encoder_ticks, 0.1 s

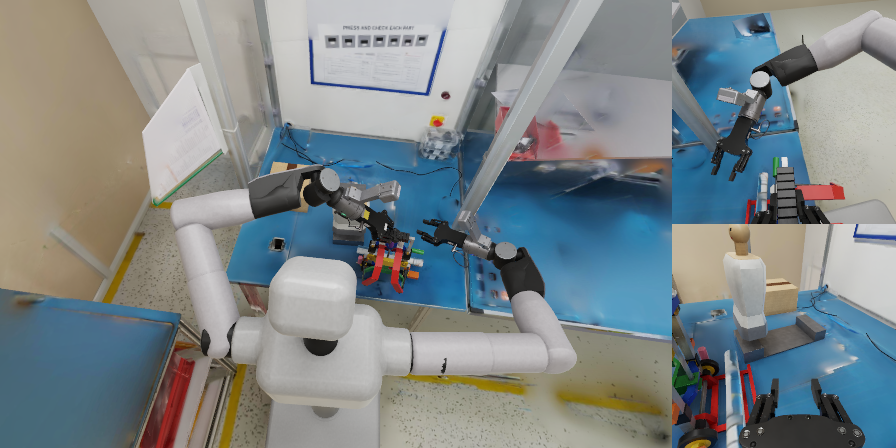R joints 55 85 -78 -85 74 -18 56, 450 -291 126, 46 85 -26, 88 -47 3, 38. L joints -106 26 87 -101 -86 41 -31, 323 -169 283, -10 -77 -63, -99 15 -3, 22. Camera -199 -34 1173, 52 3 -85, 7 -100 1
2672,3014,1164,1082,2894,1849,2682,38,839,2339,3040,902,1071,2512,1694,22

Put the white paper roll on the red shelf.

2622,3080,1128,1042,2981,1741,2631,38,839,2339,3040,902,1071,2512,1694,0
